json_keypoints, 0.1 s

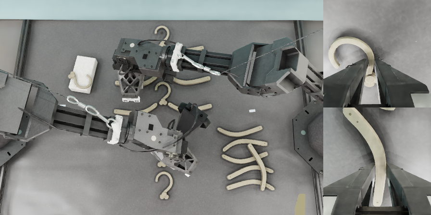R 150 75 19, -1 -2 -100, -100 1 0, 11. L -56 -24 18, 0 3 -100, -57 -82 -3, 7. Camera -154 -12 818, 28 1 -96, 2 -100 0
{"right": {"points": [150.7, 78.2, 138.7, 165.3, 75.2, 18.7, 134.8, 75.5, 18.8]}, "left": {"points": [-56.8, -27.4, 137.6, -64.1, -34.7, 17.2, -48.7, -12.4, 18.0]}}

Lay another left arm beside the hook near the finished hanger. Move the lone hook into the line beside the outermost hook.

{"right": {"points": [151.5, 79.8, 152.5, 161.8, 79.9, 32.5, 141.8, 80.1, 32.5]}, "left": {"points": [-55.1, -29.6, 143.9, -59.9, -36.5, 23.7, -48.6, -20.1, 24.0]}}
